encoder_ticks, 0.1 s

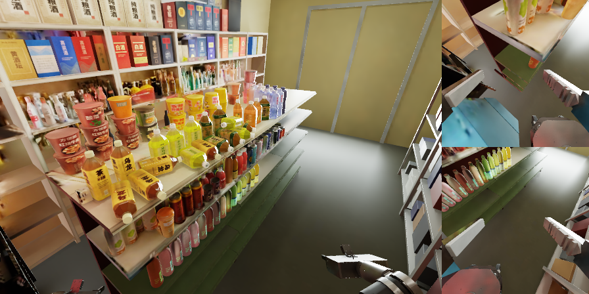R joints 110 -90 71 83 -11 -58 -157, 537 -427 -86, 73 -2 -68, -1 -100 2, 78. L joints -80 -90 106 -97 22 43 -25, 505 436 -160, 73 2 -68, 1 -100 -2, 78. Torso joints 254. Base. Camera 68 0 604, 89 -4 -46, -4 -100 0
3297,1029,2853,2995,1920,1390,262,78,1140,1023,3259,942,2301,2540,1764,78,254,0,0,2048

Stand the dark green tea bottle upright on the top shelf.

3297,1029,2853,2995,1920,1391,262,78,1140,1023,3259,942,2301,2540,1764,78,254,8,-4,2057
